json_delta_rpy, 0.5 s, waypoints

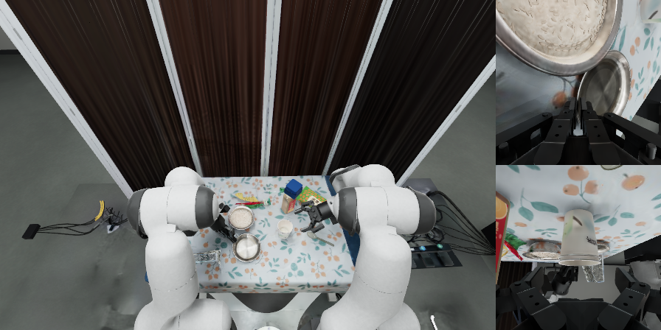R 435 -153 112, -18 86 -47, -98 -20 0, 85. L 383 156 24, -32 -58 -75, -34 -67 66, 5. Camera -100 64 1124, 66 2 -75, 2 -100 -1

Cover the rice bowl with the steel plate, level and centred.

{"right": {"position": {"x": -0.2, "y": 0.2, "z": 1.1}}, "left": {"position": {"x": -1.0, "y": 0.9, "z": 69.8}, "rotation": {"roll": 0.2, "pitch": 0.0, "yaw": 0.0}, "grip": 0.00}}
